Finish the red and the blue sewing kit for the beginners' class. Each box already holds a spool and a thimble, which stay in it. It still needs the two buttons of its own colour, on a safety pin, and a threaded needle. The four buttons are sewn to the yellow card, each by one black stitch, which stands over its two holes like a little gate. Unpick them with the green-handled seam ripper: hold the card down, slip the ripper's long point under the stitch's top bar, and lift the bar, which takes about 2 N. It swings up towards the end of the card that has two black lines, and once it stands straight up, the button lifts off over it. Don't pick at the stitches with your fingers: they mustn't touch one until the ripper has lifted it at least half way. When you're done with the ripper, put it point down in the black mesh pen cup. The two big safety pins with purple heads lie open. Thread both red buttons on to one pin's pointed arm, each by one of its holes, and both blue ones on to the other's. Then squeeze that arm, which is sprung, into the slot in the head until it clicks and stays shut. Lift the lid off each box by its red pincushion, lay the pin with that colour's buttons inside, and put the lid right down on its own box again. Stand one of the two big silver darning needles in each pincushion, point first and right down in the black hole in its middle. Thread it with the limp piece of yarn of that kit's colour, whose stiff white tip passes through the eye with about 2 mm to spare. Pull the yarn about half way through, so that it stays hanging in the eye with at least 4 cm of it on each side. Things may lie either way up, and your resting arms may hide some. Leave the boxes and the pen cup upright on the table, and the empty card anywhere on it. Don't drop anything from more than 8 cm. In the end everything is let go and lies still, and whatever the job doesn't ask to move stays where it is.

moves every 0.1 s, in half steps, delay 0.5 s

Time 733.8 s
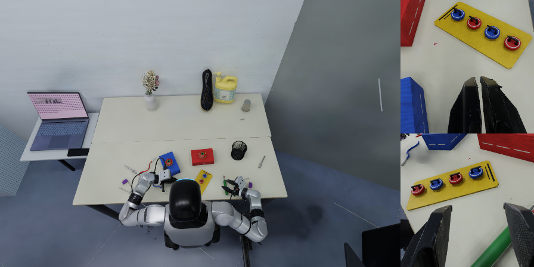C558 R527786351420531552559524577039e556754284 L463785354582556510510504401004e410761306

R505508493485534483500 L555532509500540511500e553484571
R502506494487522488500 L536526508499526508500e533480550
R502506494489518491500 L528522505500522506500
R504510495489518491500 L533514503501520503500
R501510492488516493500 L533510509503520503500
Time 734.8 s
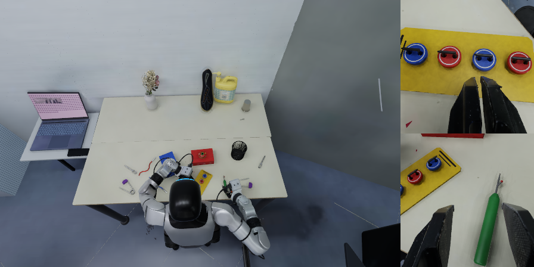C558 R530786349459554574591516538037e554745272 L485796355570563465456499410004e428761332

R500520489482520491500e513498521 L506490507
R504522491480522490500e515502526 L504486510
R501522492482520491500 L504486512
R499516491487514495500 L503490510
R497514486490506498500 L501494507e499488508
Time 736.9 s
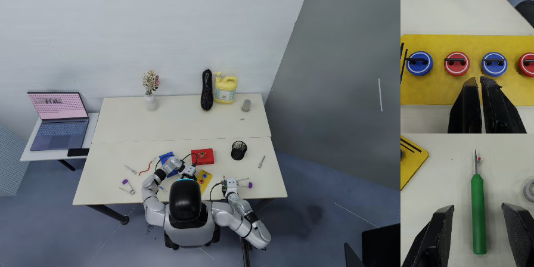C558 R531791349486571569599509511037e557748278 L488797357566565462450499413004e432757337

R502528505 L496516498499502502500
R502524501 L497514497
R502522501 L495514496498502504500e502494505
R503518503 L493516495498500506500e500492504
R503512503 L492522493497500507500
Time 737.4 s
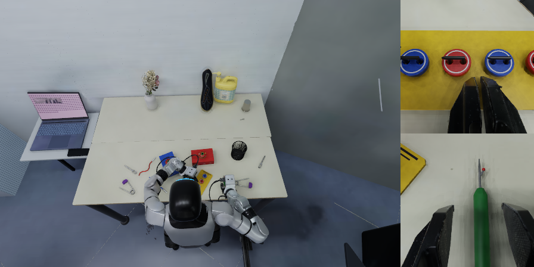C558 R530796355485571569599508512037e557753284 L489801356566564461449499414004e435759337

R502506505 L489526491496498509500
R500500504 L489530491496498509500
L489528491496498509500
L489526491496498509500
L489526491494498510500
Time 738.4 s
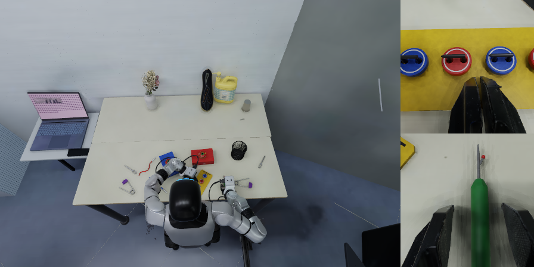C558 R530801355485572568599508513037e555756284 L490802356566563460448501415003e436758338

R500500500500500500463 L489526491495498511500
R500500500500500500463 L489526491495498511500
R500500500500500500478 L489526491495496511500
R500500500500500500488 L489526491495496511500
R500500500500500500488 L489526491496498509500
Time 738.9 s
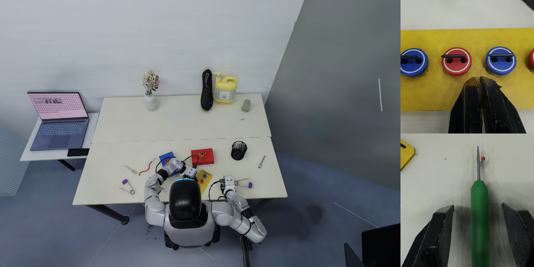C558 R530801355485571569599508512037e555756284 L490802357566563460448501415003e436758338

R500500500500500500488 L489526491496498509500
L489526491496498509500
L489526491496498509500
L489526491496498509500
L489526491496498509500
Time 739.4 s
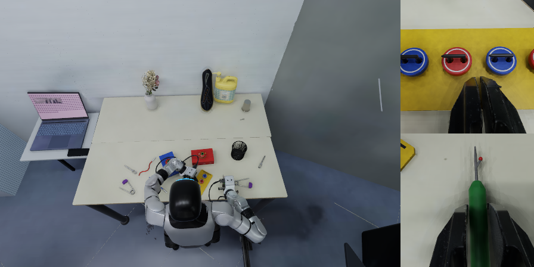C558 R530801355486571569599508512013e555756284 L490802357566563460448500414003e436758338

R498466499499494502490 L489526491496498509500
R496432500497488503490 L489526491496498509500
R487428499493474508490 L489526491495498511500
R481446499487466512490 L489526491495498511500
R483466499484462513490 L489526491495498511500
R487474501484460513490 L489526491496498509500
R488482502484460513490 L489526491496498509500
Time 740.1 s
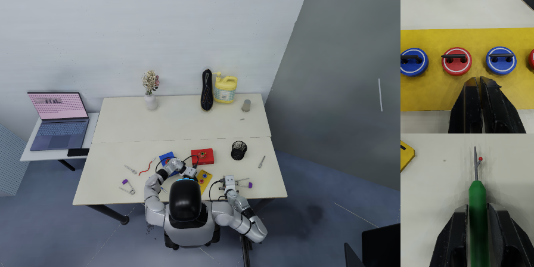C558 R530798355485572568599508514013e557754285 L490802357566563460448501415003e436758338

R489488500484460513490 L489526491496498509500
R492496499483462510490 L489526491495498511500
R493506495483462510490 L489526491495498511500
R495512496483460510490 L489526491495498511500
R496520494481460510490 L489526491496498509500
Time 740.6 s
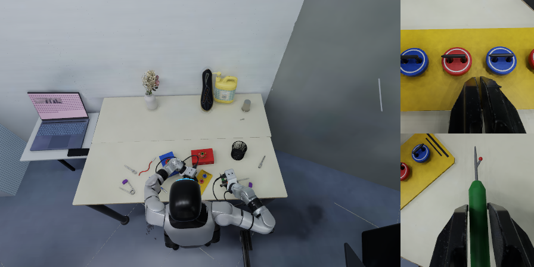C558 R527789356462576554590517539013e563743292 L490802357566563460448501415003e436758338

R499528493480462507490 L489526491496498509500
R499532493480462507490 L489526491496498509500
R500538494483474504490 L489526491495498511500
R502538496487484499490 L489526491495498511500
R500528500494492500490 L489526491495498511500
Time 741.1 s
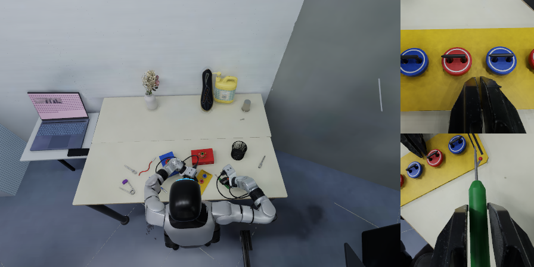C558 R522788356441575530571531563013e564739302 L490802357566563460448501415003e436758338

R499518508 L489526491496498509500
R501510507 L489526491496498509500
R497502512 L489526491496498509500
R494498515 L489526491495498511500
R491498518 L489526491495498511500
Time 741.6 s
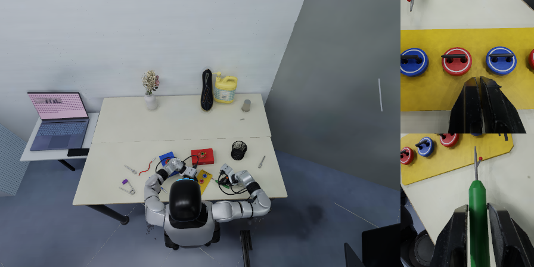C558 R520794355433574507554542573013e562744311 L490802357566563460448501415003e436758338

R491500516 L489526491496498509500
R497498514 L489526491496498509500
R503498510 L489526491496498509500
R505496509 L489526491495498511500
R505494509 L489526491495498511500
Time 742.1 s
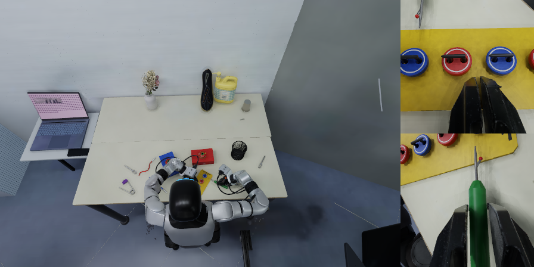C558 R518797356432574505552542574013e561746312 L490802357566563460448501415003e436758338

R503494508 L489526491496498509500
R503494508 L489526491496498509500
R503494508 L489526491496498509500
R503494508 L489526491495498511500
R502496505 L489526491495498511500
L489526491494498510500
L489526491494498508500
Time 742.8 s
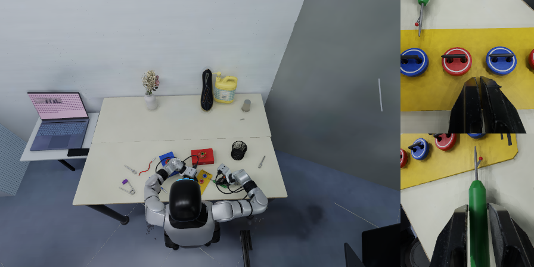C558 R517798357433574505553542574013e560747314 L490802357566563460448501415003e436758338

L489526491496498509500
L489526491496498509500
L489526491495496511500
R495500502502498501490 L489526491495496511500
R491500505502496501490 L489526491495496511500
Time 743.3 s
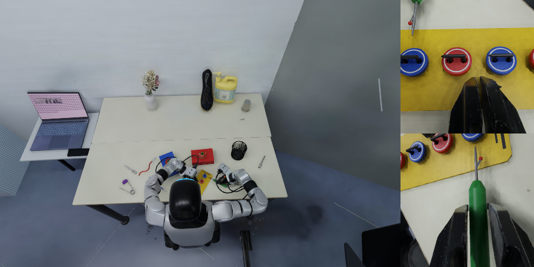C558 R517797358433574507553541574013e560747314 L490802357566563460448501415003e436758338

R488500508504496502490 L489526491496498509500
R487504505502496501490 L489526491496498509500
R485506505 L489526491496498509500
R484506507 L489526491496498509500
R487508505 L489526491496498509500
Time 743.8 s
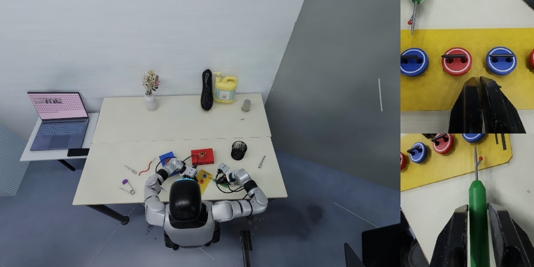C558 R517797358433574507553541574013e560747314 L490802357566563460448501414003e436758338

R487508505 L489526491496498509500
R490508503 L489526491496498509500
R490508503 L489526491496498509500
R485508505 L489526491494498510500
R484506507 L489526491494498510500
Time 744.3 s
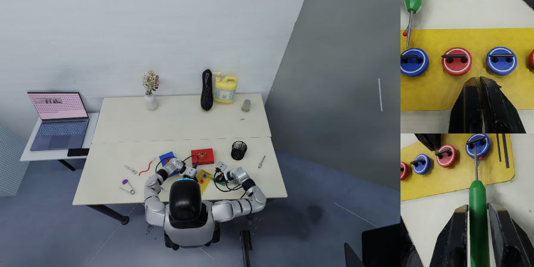C558 R514796360432573507551541576013e559748316 L490802357566563460448501414003e436758338

R486504507 L489526491494498510500
R489502506 L489526489496498509500
R491500505 L489526489496498509500
R491500505 L491526490496498509500
R492502503 L489526489496500509500
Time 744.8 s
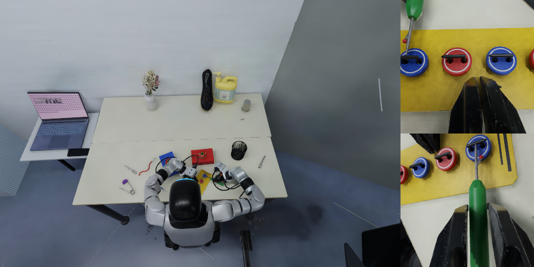C558 R512797361432573505551542575013e558749318 L489802357566563461448501414003e436758338

R496502500 L489526489496500509500
L489526489496500509500
L491526490494498510500
L491526490494498510500
L489526489495498511500
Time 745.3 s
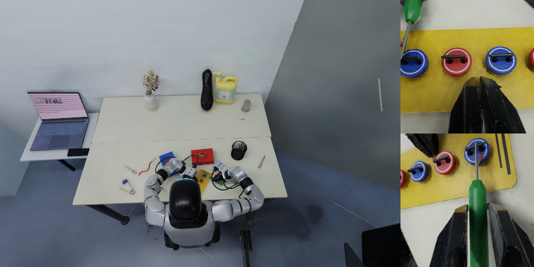C558 R511797362432573506551541575013e557750319 L489802357567563461449501414003e436758338

L489526489496498509500
L489526489496498509500
L489526489496498509500
L489526489496498509500
R497500501503496499490 L489526489494498510500
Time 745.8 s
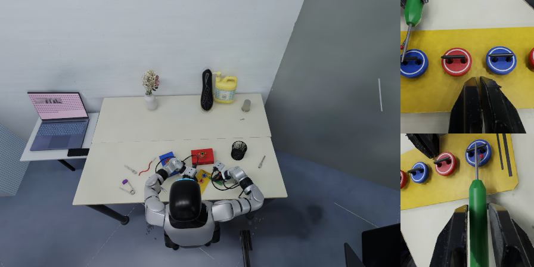C558 R511797362432573506551541576013e557750319 L489802357566563460448501414003e436758338

R494500504503494499490 L489526489494500510500
R494496504502494501490 L489526489494500510500
R496492500 L489526489496498509500
R501490503 L492526488496498509500
R503488503 L492526488496498509500
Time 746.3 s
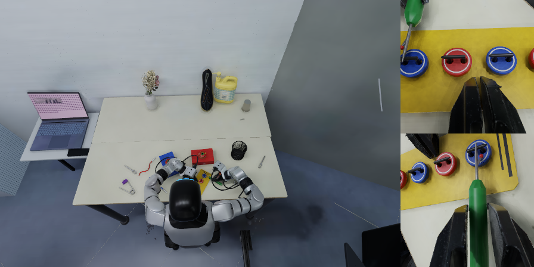C558 R511797362432573506551541576013e557750319 L489802357567563461449501414003e435758338

R503486503 L489526489494498510500
R504486506 L489526489494498510500
R506488507500502500490 L489526489494498510500
R509490510 L490526487494500508500
R510494508 L489526489494500508500
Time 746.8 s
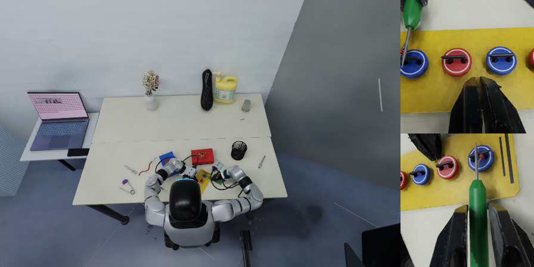C558 R510797362432573505549539578013e557750320 L489802357567563461449501414003e436758338

R506496507 L489526489495500511500
R506498502 L489526489495498511500
R506498502 L489526489495498511500
R506498502 L489526489495498511500
R506498502 L489526489495498511500
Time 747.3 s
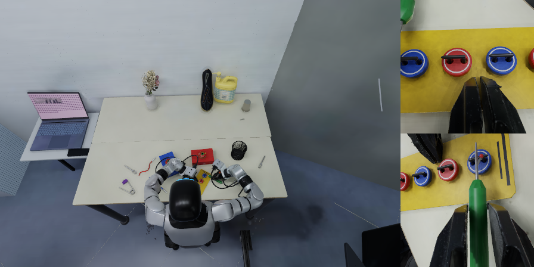C558 R511795363432574505549539578013e557749320 L489802357567563461448501414003e436758338

R504498502 L489526489496498509500
L489526489496500509500
L489526489496500509500
L489526489494500508500
L489526489494498510500
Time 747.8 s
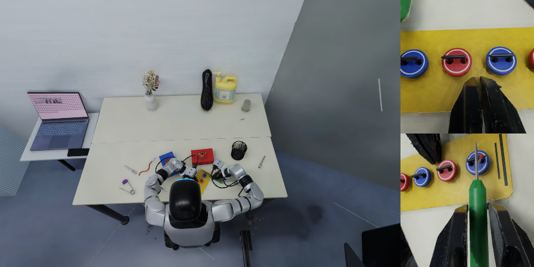C558 R511794364432574505549540578013e557749321 L489802357567563461449501414003e436758338

L489526489494498510500
L490526487495498511500
L489526489495498511500
R501502492 L489526489495498511500
R502502486 L489526489494500508500
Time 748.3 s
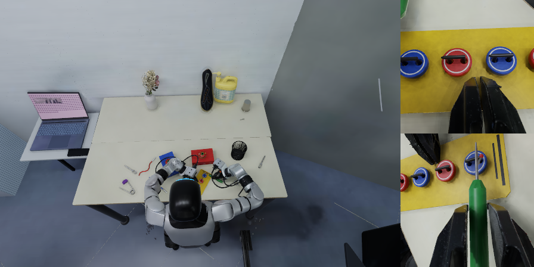C558 R511794364433574506549539578013e557749321 L489802357567563461448501414003e436758338

R510498480 L489526489494500508500
R516494483 L489526489496498509500
R519494484 L489526489495498511500
R511492489 L489526489495498511500
R507500494 L489526489495498511500
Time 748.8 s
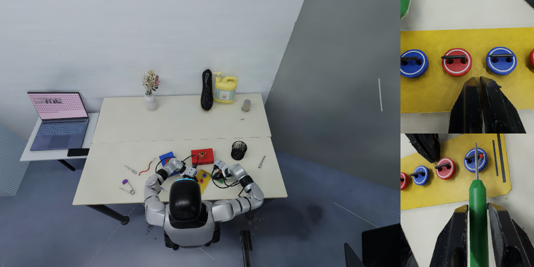C558 R512795363433574505550540577013e558749320 L489802357567563461449501414003e436758338

R503506497 L489526489495498511500
R504512500 L489526489495500511500
R506516500 L489526489496500509500
R497514501 L487526490496500509500
R492512503 L489526489496500509500
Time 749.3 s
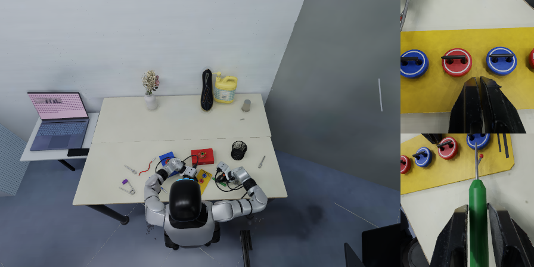C558 R516795359433574505550540577013e560747316 L490802357567563461449501414003e436758338

R492508503 L489526489494498510500
R497506501 L489526489494498510500
R500504500 L489526489494498510500
L489526489494500510500
L489526489495500511500
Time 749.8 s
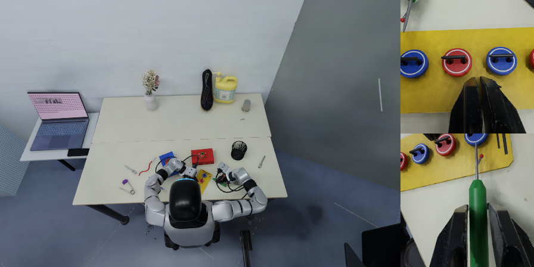C558 R516796359432573506549540577013e560747315 L490802357567563461449501414003e436758338

L487526488495498511500
L489526489496498509500
L487526488496498509500
L489526489494498508500
L489526489494498510500
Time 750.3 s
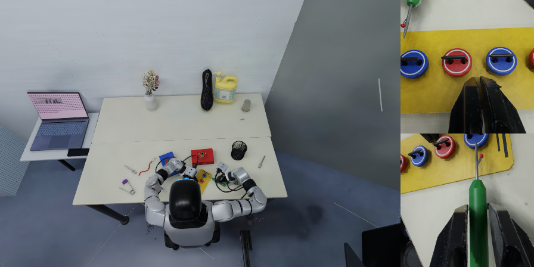C558 R516797360432573506549540577013e559748316 L490802357567563460448501414003e436758338

L489526489494498510500
L489526489495500511500
R499500502497498497490 L489526489495500511500
R497500501494496493490 L489526489495498511500
R496502500493494491490 L489526489496498509500
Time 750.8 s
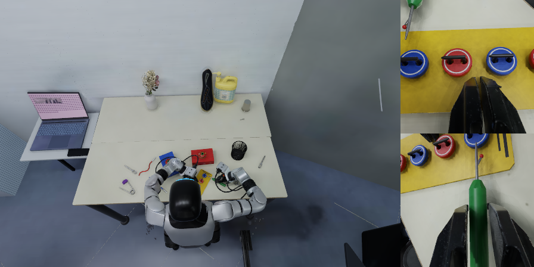C558 R516797359432573506549540577013e559748316 L490802357567563461449501414003e436758338

R497502497491494490490 L489526489495498511500
R496502498492496493490 L487526488494500508500
R496504498492496493490 L487526488494500508500
R494506500495498496490 L489526489494500508500
R492504503 L489526489494498510500
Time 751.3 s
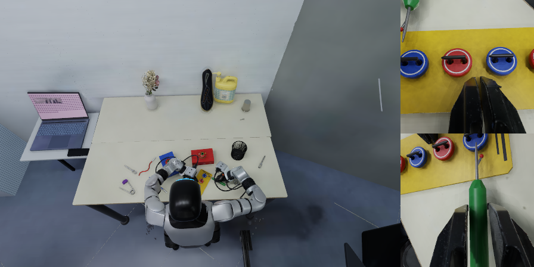C558 R515797360434575504549539578013e559748318 L490802357567563461449501414003e436758338

R495504502 L489526489495498511500
L489526489495498511500
L489526489495498511500
L489526489495498511500
L487526488495498511500
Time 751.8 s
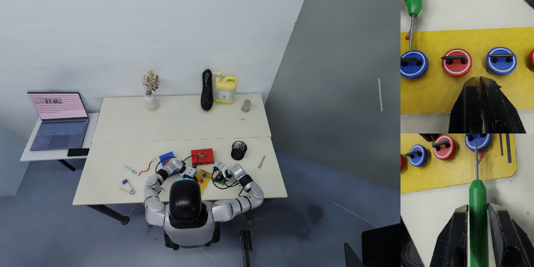C558 R514797360438578498549540578013e557748321 L490802357567563461448501415003e436758338

L487526488496498509500
L489526489496500509500
L489526489494500508500
L487528490494500510500
L489526489494498510500
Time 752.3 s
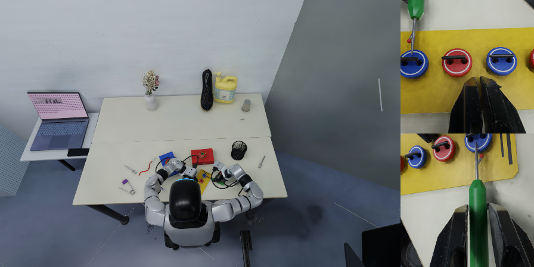C558 R513798361438578498549540577013e557748322 L490802357567563461449501414003e436758338

L489526489495498511500
L489526489495498511500
L487526488495498511500
L487526488495498511500
R497500503 L487526488496498509500
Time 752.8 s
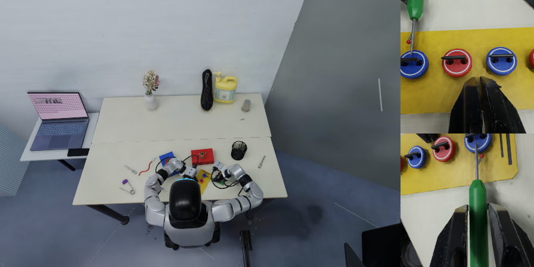C558 R513797361438578498549540577013e557748322 L490802357567563460448501415003e436758338

R492500503 L487526488494500508500
R490502504 L487526488494500508500
R491502505 L487526490494498510500
R491502505 L489526489494498510500
R491500505 L489526489494498510500
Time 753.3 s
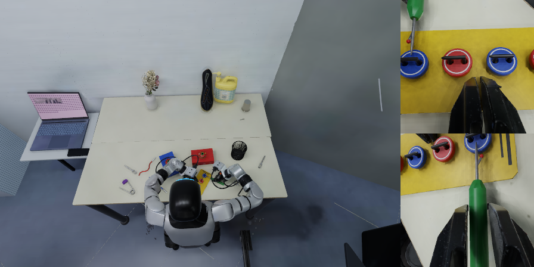C558 R513797361438578498549540577013e557748322 L490802357566564461449501414003e436758338

R495500502 L487526488494498510500
L489526489495498511500
L489526489495498511500
L487526488494498510500
L487526488495500511500
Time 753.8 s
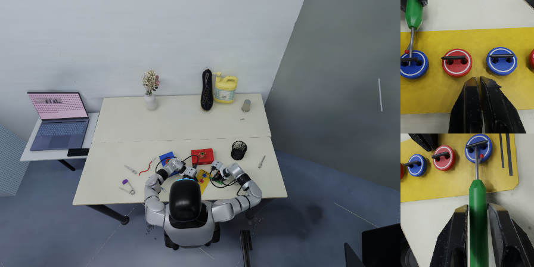C558 R511798362438578498549540578013e556749323 L490802357567563461448501414003e436758338

L487526488495500511500
L487526488495500511500
L487526488495500511500
R498498499 L487526488494500510500
R496496498 L487528488495500511500
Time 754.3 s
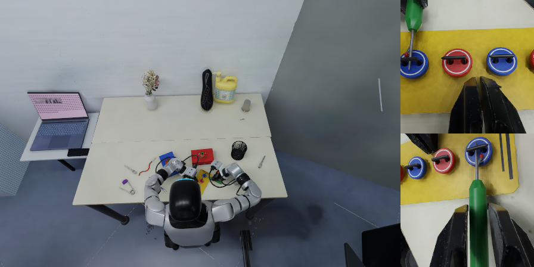C558 R511798362438578498549540577013e555749324 L490802357567563461449501414003e436758338

R496492498 L487526488496500509500
R496488500 L489526489496498509500
R497486503 L487526488495498511500
R498484506 L487526488494498510500
R498484506 L487526488494498510500
R499484508 L487526488494500510500
R500482511 L489526489494500508500
R502484512504500502490 L487526488494500508500
R502488512 L487526488495498511500
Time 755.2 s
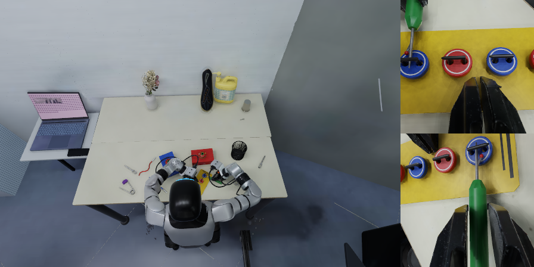C558 R511797362439579498550540577013e555749324 L490802357567563461449501414003e436758338

R500490511 L489526489495498511500
R500490511 L487526490495498511500
R500492511 L487526490494498510500
R500492511 L487526488494498510500
R498492510 L487526488494500510500
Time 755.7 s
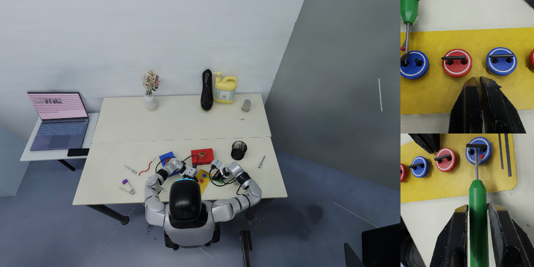C558 R511796362439579497550541576013e555748325 L490802357567563460448501414003e436758338

R499494508 L487526488495500511500
R500494506 L487526488495498511500
R498494506 L487526488495498511500
R498496504 L486526488494500510500
L486526488494500510500
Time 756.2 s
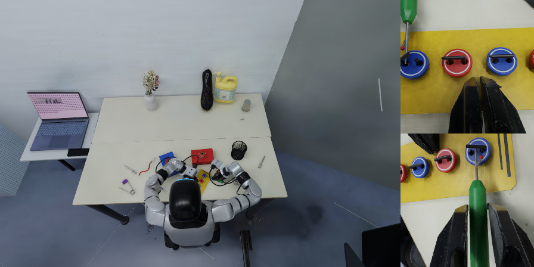C558 R512795363440580497550541576013e555748325 L490802357567563461449501414003e436758338

L487526488494500508500
L487526488494500510500
L487526488494500510500
L487526488495498511500
L487526488495498511500
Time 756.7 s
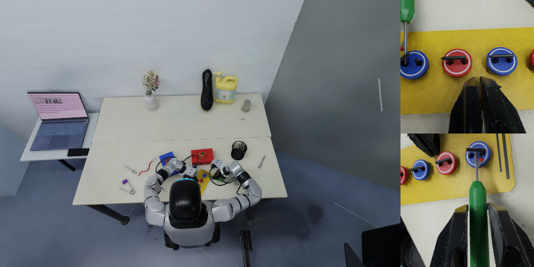C558 R512795363439579498550540577013e555748325 L490802357567563461449501414003e436758338

L486526488494498510500
L486526488494500510500
L486526488494500510500
L486526488494500510500
R497500497 L486526488494500510500
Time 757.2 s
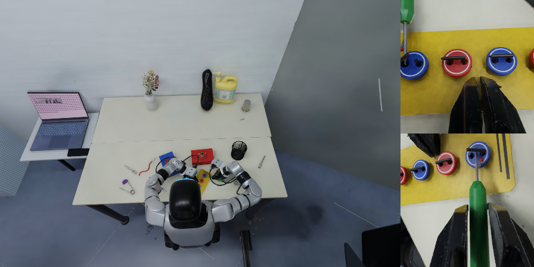C558 R512795363439579498550540577013e555748325 L490802357567563461449501414003e436758338

R494500493502502501490 L486526488494500510500
R493500491501504503490 L486526488495500511500
R492500488499506502490 L487526488495498511500
R495502485 L486526488495498511500
R498504484496504498490 L486526488494500510500
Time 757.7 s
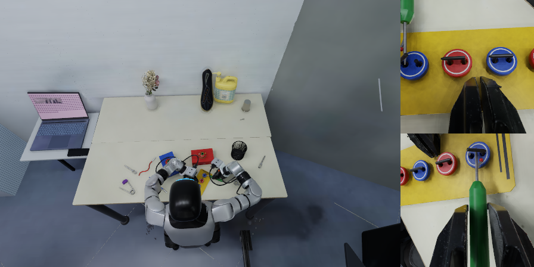C558 R512794363439579499550540577013e555748325 L490802357567563461449502414003e436758338

R500504485 L486526488494500510500
R502502490 L486526488494500510500
R504502491 L486526488494500510500
R505502493 L486526488494498510500
R508504497 L486526488494500510500
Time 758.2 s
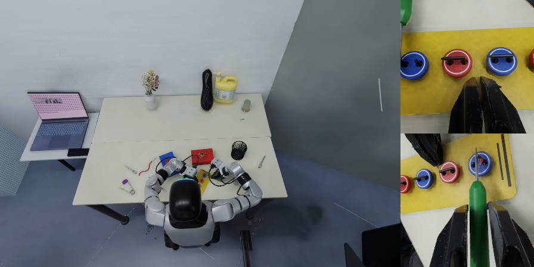C558 R510793364438578504552538577013e556748323 L490802357567563462449502414003e436758338

R510506497 L486526488495498513500
R508506497 L486526488493498512500
R508510490495502496490 L486526488494500510500
R509516482492502494490 L486526488494500510500
R509516482492502494490 L486526488494500510500
